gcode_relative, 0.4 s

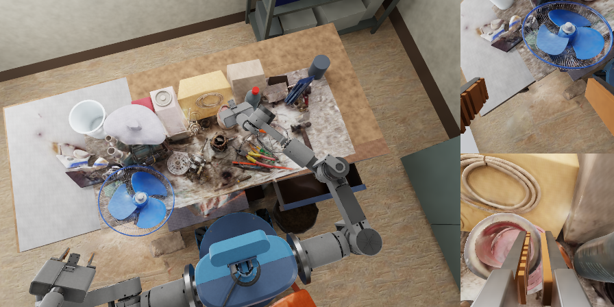R 666 -138 159, 66 10 -74, 14 -99 0, 7. L 213 492 420, 55 -3 -83, -50 -81 -30, 68. Camera 175 3 1348, 23 -7 -97, -28 -96 0

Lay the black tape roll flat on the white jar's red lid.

T1 G91 G1 X-1.0 Y2.0 Z-11.8 A0.0 B0.0 C0.0 S0.0
